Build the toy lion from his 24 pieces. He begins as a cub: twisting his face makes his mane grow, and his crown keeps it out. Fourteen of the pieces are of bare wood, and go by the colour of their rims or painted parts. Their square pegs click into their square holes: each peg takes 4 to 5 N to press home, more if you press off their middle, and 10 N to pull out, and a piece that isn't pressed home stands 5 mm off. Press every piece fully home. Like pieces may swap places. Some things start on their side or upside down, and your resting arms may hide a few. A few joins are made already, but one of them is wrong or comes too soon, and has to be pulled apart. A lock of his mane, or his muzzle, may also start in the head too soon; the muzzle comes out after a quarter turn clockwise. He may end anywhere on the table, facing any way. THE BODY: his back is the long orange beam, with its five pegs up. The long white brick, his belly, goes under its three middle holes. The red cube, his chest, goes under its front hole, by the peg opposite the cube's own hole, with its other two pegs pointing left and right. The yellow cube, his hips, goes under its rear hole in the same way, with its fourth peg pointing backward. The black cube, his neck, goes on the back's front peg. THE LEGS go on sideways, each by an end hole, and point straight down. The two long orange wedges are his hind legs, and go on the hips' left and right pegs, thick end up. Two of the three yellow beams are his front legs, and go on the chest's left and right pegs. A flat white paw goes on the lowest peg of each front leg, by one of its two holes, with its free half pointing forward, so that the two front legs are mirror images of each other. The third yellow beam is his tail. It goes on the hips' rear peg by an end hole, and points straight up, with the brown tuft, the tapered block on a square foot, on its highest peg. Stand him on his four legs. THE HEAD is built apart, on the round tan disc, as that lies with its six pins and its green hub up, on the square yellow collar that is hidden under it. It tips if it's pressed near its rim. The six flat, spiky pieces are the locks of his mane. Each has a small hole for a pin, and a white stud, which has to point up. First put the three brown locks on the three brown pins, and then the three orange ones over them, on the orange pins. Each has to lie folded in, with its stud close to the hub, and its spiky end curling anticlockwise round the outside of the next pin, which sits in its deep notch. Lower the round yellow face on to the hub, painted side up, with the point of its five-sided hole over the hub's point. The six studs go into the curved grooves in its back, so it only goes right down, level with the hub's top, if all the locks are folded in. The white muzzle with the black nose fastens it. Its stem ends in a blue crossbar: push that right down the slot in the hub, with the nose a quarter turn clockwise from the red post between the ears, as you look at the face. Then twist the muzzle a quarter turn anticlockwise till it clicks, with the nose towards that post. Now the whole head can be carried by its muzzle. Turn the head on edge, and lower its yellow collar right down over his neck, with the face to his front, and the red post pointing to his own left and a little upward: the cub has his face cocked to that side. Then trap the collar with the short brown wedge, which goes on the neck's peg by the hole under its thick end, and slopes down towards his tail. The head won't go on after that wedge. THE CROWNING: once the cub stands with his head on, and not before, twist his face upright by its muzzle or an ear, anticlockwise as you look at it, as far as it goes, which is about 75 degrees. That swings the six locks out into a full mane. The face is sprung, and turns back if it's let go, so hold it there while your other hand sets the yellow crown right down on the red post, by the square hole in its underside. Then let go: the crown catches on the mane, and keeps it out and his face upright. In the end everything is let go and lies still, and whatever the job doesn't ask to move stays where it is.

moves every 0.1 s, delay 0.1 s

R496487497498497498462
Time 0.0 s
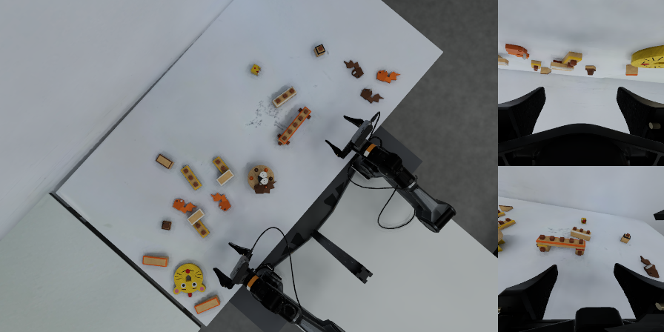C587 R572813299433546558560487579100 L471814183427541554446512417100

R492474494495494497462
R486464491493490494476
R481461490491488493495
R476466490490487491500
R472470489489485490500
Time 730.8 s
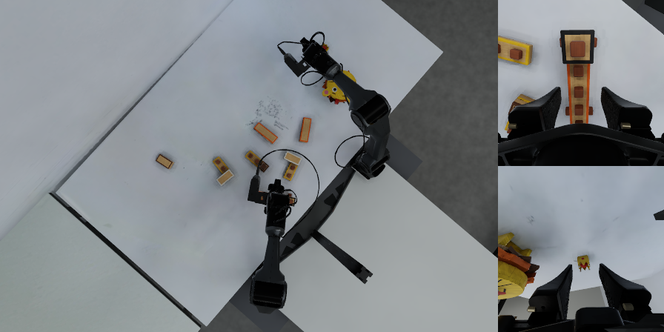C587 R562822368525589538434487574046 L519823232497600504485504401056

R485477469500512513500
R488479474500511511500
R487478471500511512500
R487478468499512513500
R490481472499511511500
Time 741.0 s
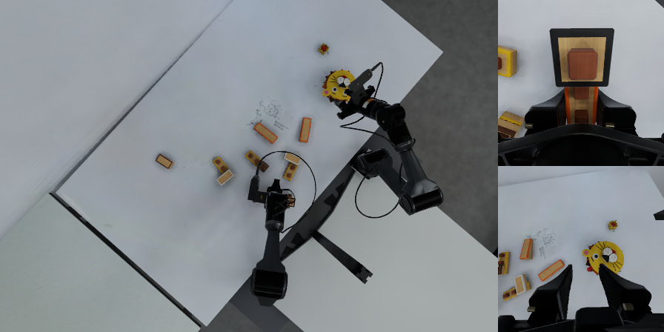C587 R569794324461585536575507566046 L519836232497600505485504401031

R465506501487496497500
R460506501487496496500
R459508498488497496500
R459510495489497495500
R459511493490497494500
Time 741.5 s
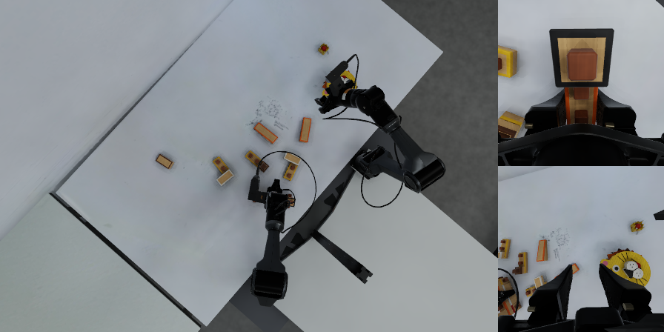C587 R555795324462590520571515569046 L519836232497600505485504401031

R472509495493498495500
R473510493494498495500
R470511490494498494500
R463513488493497494500
R474511491495499495500
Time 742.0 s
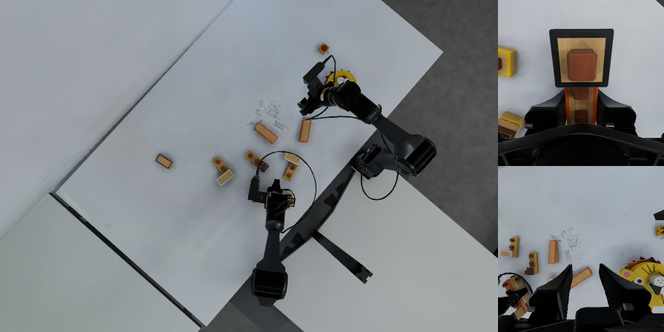C587 R541797320466594509568518571046 L519836232497600505485505401031

R475512489496499494500
R472513485496498494500
R466515481495498493500
R476513486496499494500
R477514485497499494500
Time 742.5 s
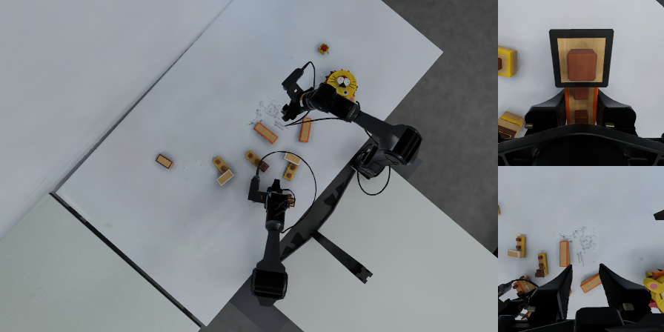C587 R527802313472596501567519572046 L519836232497600505485505401031

R475515481498499494500
R470517477498499493500
R479514483499499494500
R480514482499499494500
R479516478500499494500
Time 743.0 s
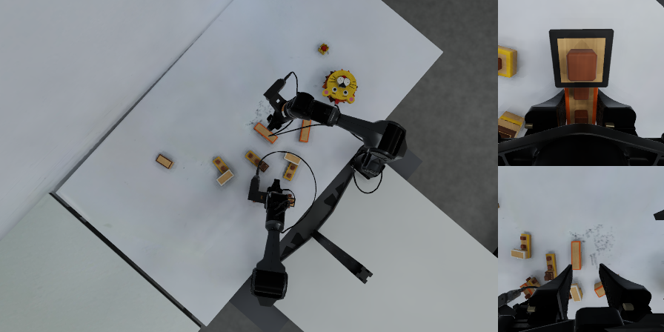C587 R517806306477597498566517573046 L519836232497600505485505401031

R474518473500499493500
R482515480500499494500
R484515479500500494500
R482516476500499494500
R479519470501499494500
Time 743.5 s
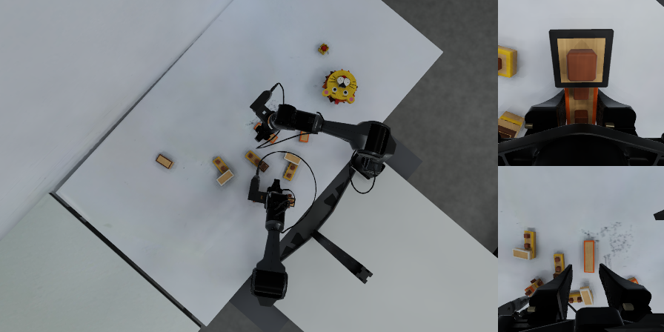C587 R509810296483598496566514574046 L519836232497600505485505401031

R485516477501499495500
R487516477501500495500
R487517476502500495500
R486518474502500495500
R489516476502500495500
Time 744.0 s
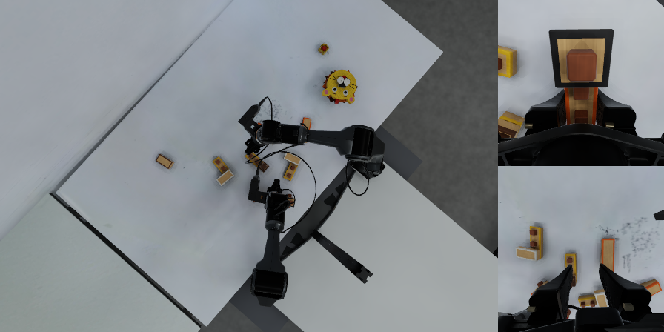C587 R501816285488599496565511575046 L519836232497600505485505401031

R492516482502500495500
R495515487502500495500
R497514489502500495500
R498513491502500495500
R499511493502500496500
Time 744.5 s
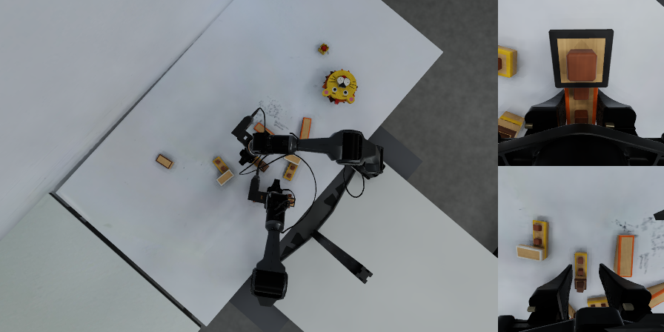C587 R498821278492600496565508576046 L519836232497600505485505401031

R499511494502500496500
R499510494502500496500
R499510494502500496500
R500510494502500496500
R501508497502500497500
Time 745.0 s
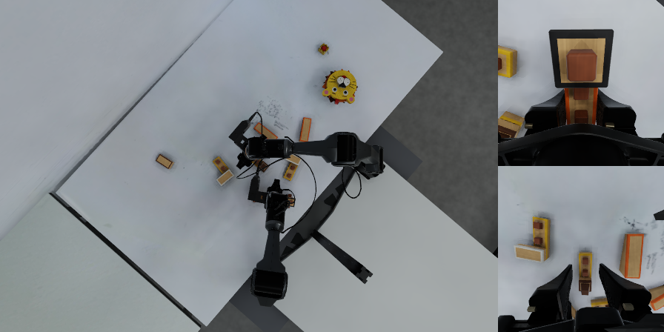C587 R496823275495600496565506576046 L519836232497600505485505401031

R502506499502500498500
R502505500
R502504500
R502505500
R502505500
R502504500
R502505500
R502505500
R502504500
R502505500
R502505500
R502505501
R502505500
R502505500
R502504501
R502504500
R502505500
R502504500
R502504501
R502505501
R502505501
R502505501
R502504501
R502504501
R502504500
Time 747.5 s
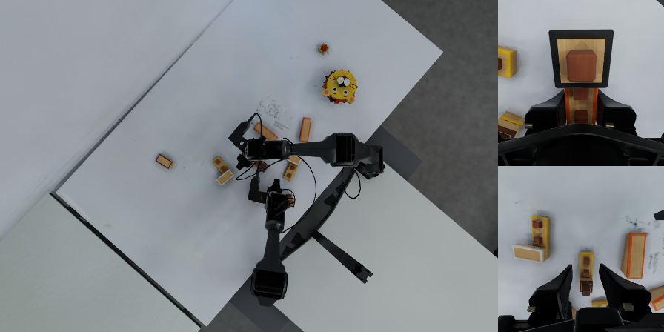C587 R496824275496600497564505576046 L519836232497600505485505401031

R502504499
R502504499
R502513499501501497500
R503520500501501495500
R503524500501502494500
R503522500501502495500
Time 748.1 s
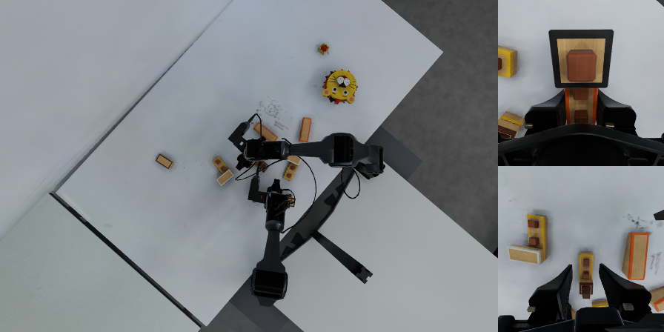C587 R497827275499600497565503576046 L519836232497600505485505401031

R502518501501501497500
R501514501
R501511501
R502512502
R502513503
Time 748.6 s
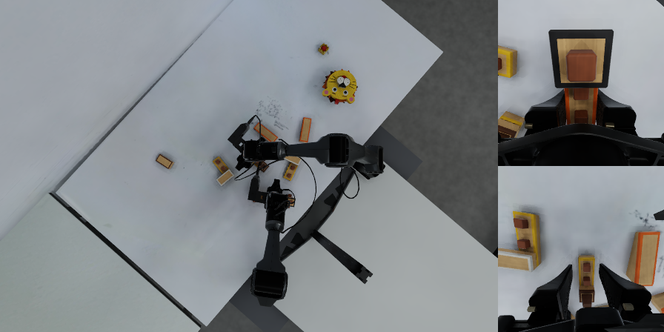C587 R497831274501600497566502575046 L519836232497600505485505401031

R502513503
R502513503
R502513503
R502511503
R503509502
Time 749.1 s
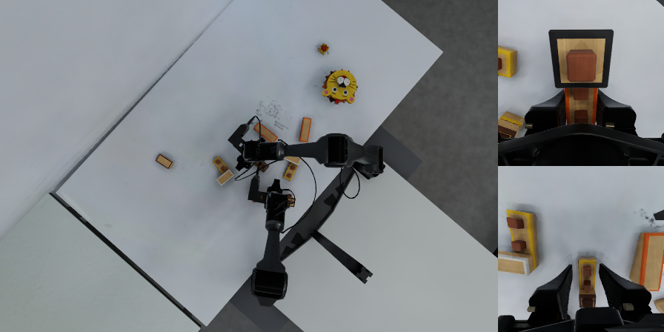C587 R497834274501600497566502575046 L519836232497600505485505401031

R503507502
R503507502
R502506503
R502506503
R502506503
R502506502
R502506502
R502506503
R502506503
R502506503
R502506502
R502506502
R502505502
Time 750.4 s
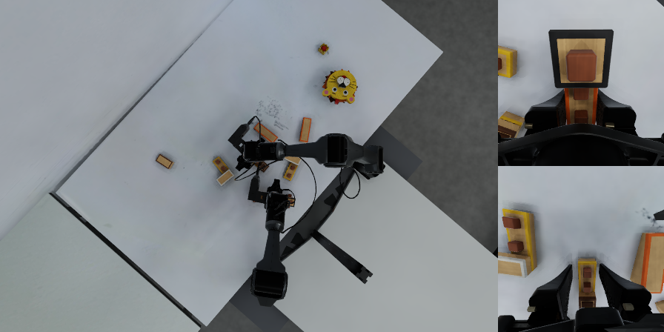C587 R497835274501600497566501575046 L519836232497600505485505401031

R502504502
R502504502
R502503501
R501502501
hold
hold
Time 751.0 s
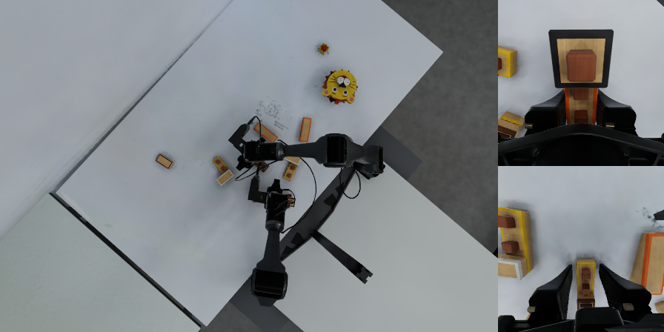C587 R497836275502600498565500576046 L519836232497600505485505401031

hold
R500500500500501500460
R500501500500501500460
R500500500500501500468
R500500500500501500470
R500501500500501500470
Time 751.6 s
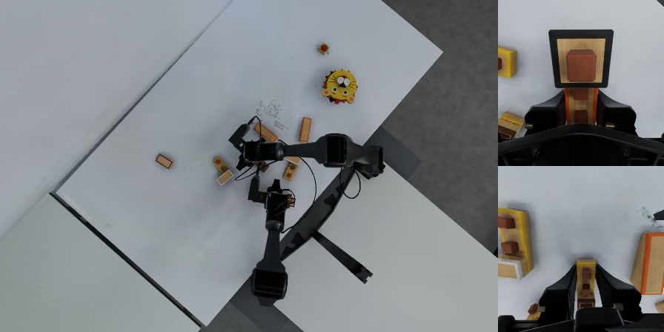C587 R497836275502600498566500575031 L519836232497600505485505401031

R500500500500500500470
R500486503499501501490
R500471506499502502490
R499471506
R500466514497504505490
R501465522496505507490
R502467523495505507490
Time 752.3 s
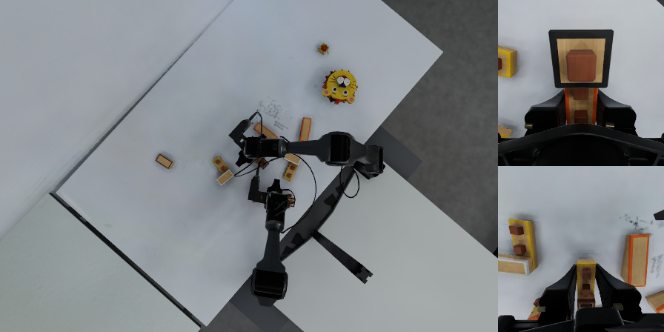C587 R497829279499600497569502573031 L519836232497600505485505401031

R503467526495505508490
R504467527495506509490
R505466529495506510490
R507467529496506510490
R508467529496506511490
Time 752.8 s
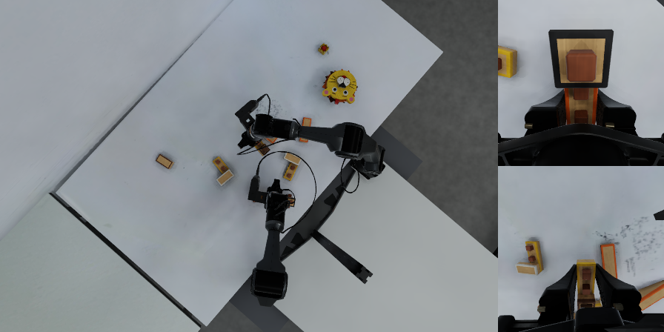C587 R499817294487599493576514564031 L519836232497600505485505401031

R508467529497506511490
R510465527497507512490
R512464526497508512490
R511467521497507511490
R514465515495510511490 L500487502501501499490
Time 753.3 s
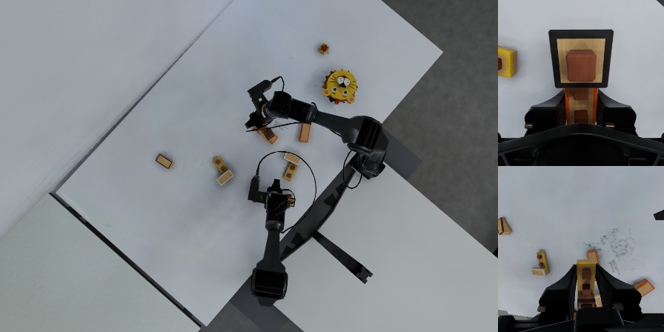C587 R503806306475596492580525554031 L519836232497600505485505401031

R518463509493513512490 L500473504502502499490
R523461503491515512490 L497465509506507500490
R524460500490517513490 L495462515510511500490
R524461497489517513490 L494465520513515500490
R525462495489518513490 L491467522514517501490
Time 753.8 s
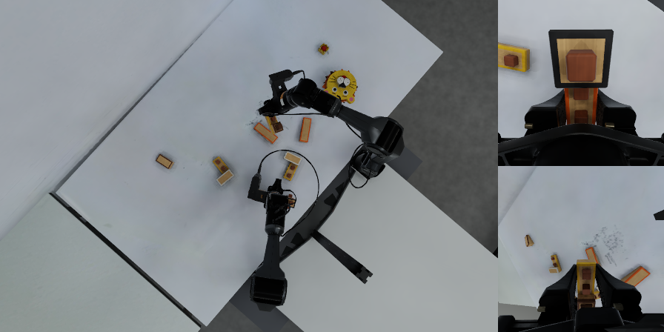C587 R512793311461591489585540534031 L519828235497599510476509403031

R525462493489517513490 L490467523515518502490
R525463492489517513490 L489467523516518503490
R524464490489517513490 L489465524517517504490
R525466488488517513490 L489464524518517505490
R525467486488516514490 L488462524518517506490
